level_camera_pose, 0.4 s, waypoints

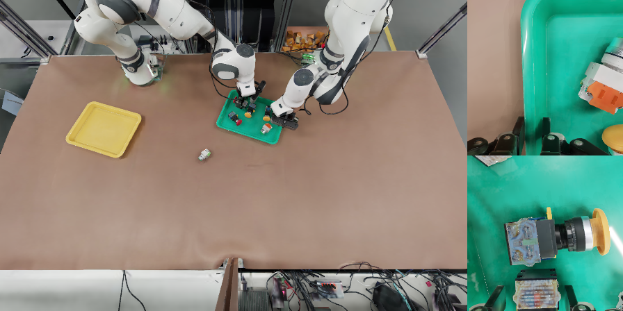R 36 919 637, 0 100 0, -51 0 -86, 55. L 237 912 501, -1 100 0, -94 -1 35, 16. Camera 939, -2 94 34, 100 2 0
R509730409500600500449500414055 L559728375499600500406499535016

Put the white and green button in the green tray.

R506707406500600500469500405055 L560728377500600501407499536000
